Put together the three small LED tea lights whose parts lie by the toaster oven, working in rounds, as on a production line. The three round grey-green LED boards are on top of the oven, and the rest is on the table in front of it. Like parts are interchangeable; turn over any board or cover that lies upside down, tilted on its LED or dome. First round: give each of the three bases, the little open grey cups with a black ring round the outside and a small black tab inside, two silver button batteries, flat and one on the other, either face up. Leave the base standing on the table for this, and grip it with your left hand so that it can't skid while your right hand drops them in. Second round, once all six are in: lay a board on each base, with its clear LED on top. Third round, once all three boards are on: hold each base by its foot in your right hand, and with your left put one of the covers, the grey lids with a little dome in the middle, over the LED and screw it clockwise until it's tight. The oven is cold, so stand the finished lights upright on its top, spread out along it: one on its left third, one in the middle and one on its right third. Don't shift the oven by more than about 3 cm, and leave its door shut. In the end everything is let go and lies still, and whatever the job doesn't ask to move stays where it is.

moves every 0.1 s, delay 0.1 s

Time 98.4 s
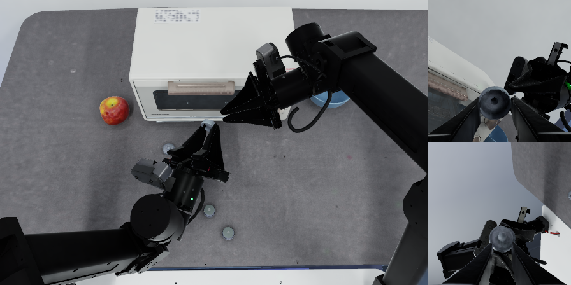C564 R503630329408526470532594485019 L500632328536482592567437461030

R491503501
R496502502
R499501501500501499481
R500501501500501499481
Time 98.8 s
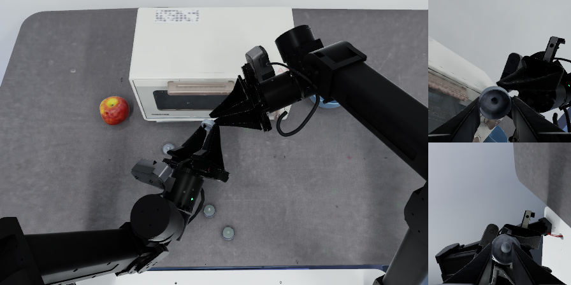C564 R501630329408526470532594484013 L500632328536482592567437461030

R500501500501501499493
hold
hold
hold
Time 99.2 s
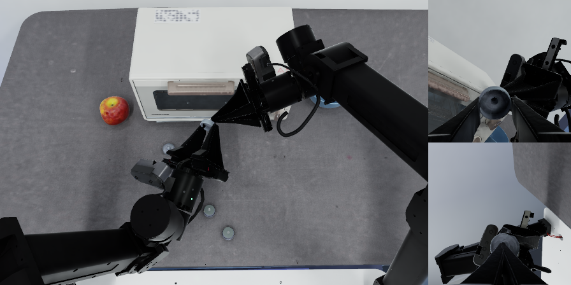C564 R501630329408527471532593484000 L500632328535482592567437462030

hold
hold
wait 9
R500500501500500500520
R500500500500500500520
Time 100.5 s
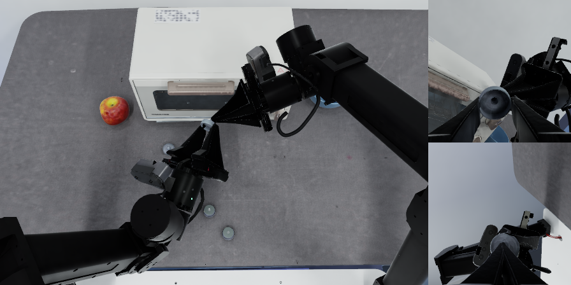C564 R501630329408527471533593485003 L500632328535482592567437462030

R499499500500500500513
L495501502500497500500
L495500503500497500500
L495501502499497500500
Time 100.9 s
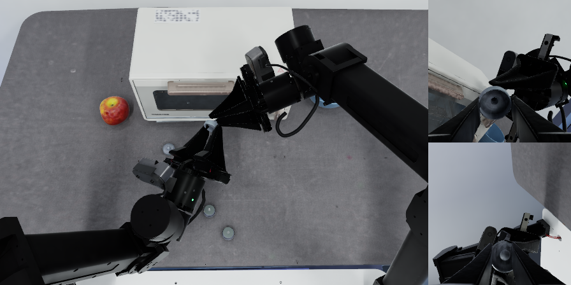C564 R500630329408528471533593485018 L501632328538481591566437459030

L497501501
R509497503 L498501501
R518494505
R521494505
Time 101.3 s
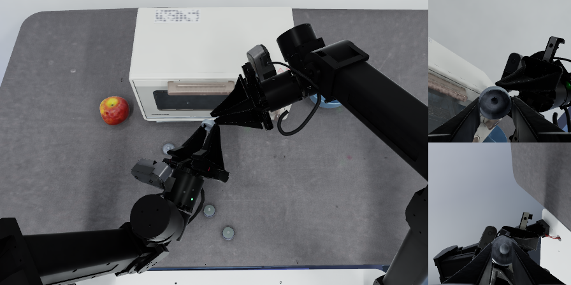C564 R502630330408528472533593485018 L500632328536482592567437461030

R518496502
R510497499
R504498498
R500498498
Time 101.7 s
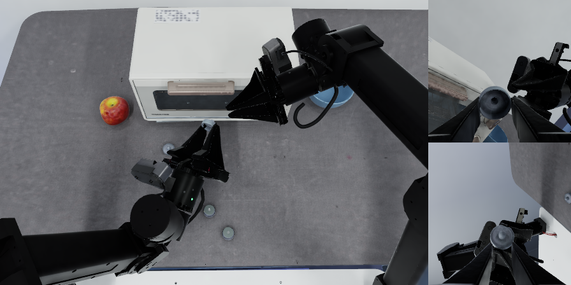C564 R508628331408529472534593485018 L500632328536482592567437461030

hold
hold
hold
hold
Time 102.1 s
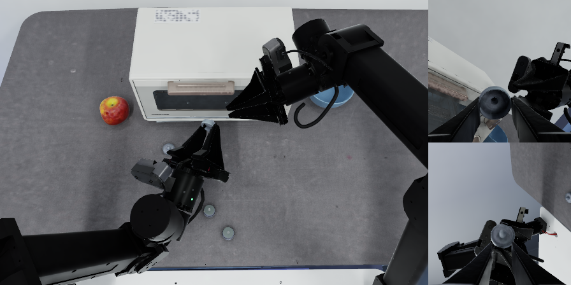C564 R508628331408528472533593485018 L500632328536482592567437461030

hold
hold
R493503497
R486505494
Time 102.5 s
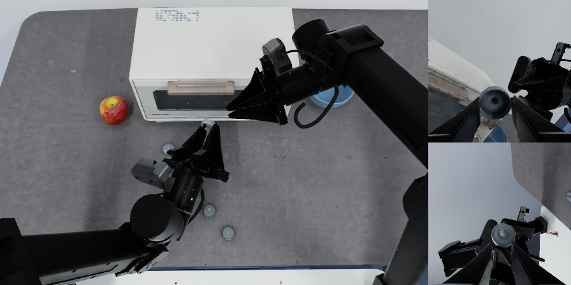C564 R508628331408528471533593485018 L500632328536482592567437461030

R483505494
R484503496
R488504499
R489504499
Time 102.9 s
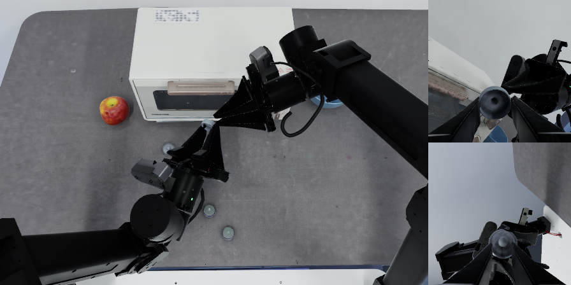C564 R501630328408526470532594484018 L500632328536482592567437461030

R494502500
R498501501
hold
hold
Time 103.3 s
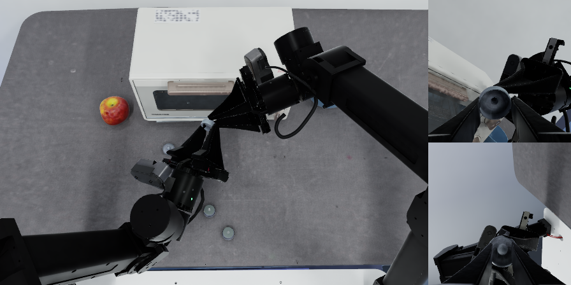C564 R500631328408527471532593484018 L500632328536482592567437462030

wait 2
R499501500500500499481
R499500500500500499481
R500501500500500499492
R500501500500500500493
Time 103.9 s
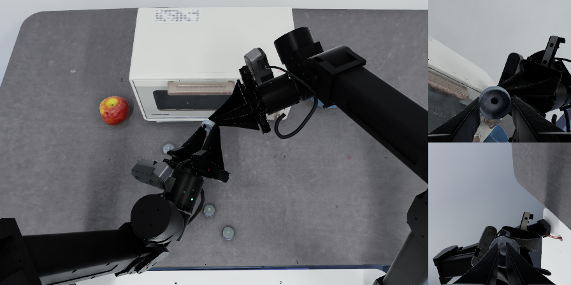C564 R500631328408527471533593485008 L500632328536483592567437462030

R500501500500500500493
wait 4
L500500500501500500514
L500500500501500500510
hold
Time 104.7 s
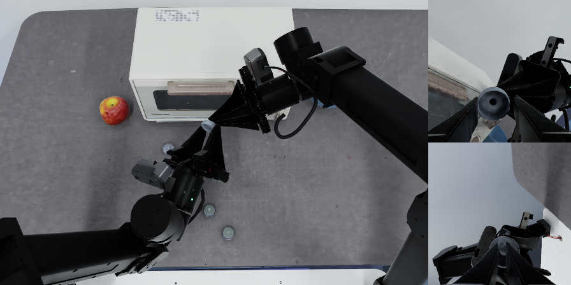C564 R500631328408528471533593485008 L500631328536481591567437460040

hold
L500502501
L500502501
L493506491
L487509481
L480511480500499512500
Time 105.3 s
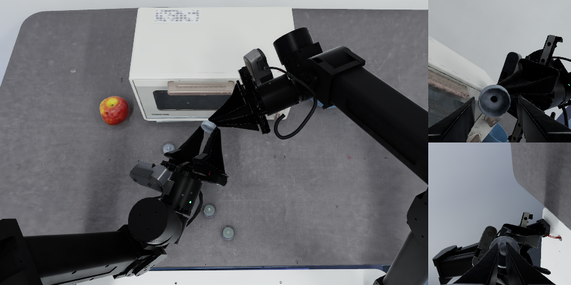C564 R500631328408528471533593485008 L498634324537482591568438461040

L476512484500497525500
L476517490499497532500
L477524494497498534500
R504502505501500499493 L478524495495500531500
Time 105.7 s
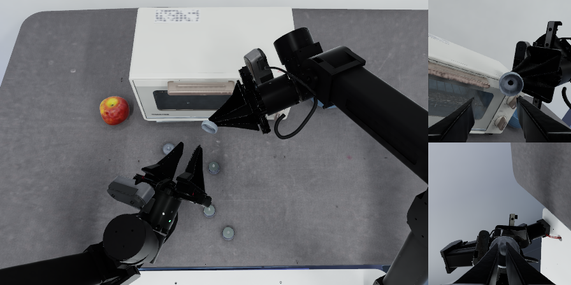C564 R500631328408528471533593485008 L488637319538495592585462463040

R509504510503499499493 L479523494494501528500
R500516509513497493493 L478523493493502526500
R488527503523495488493 L477523493493502525500
R474538500533493484493 L474524493491504524500
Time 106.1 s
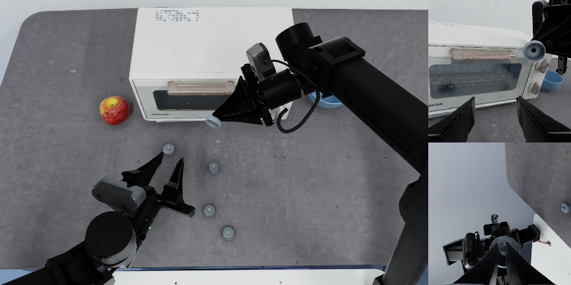C564 R500636331411538474540592499008 L479644317538515591593489464040

R466545501538492483493 L471524492490504523500
R462552504542493483493 L469525490487506522500
R461554505544494483493 L468526489485508521500
R459553507546494484493 L469525488483510518500
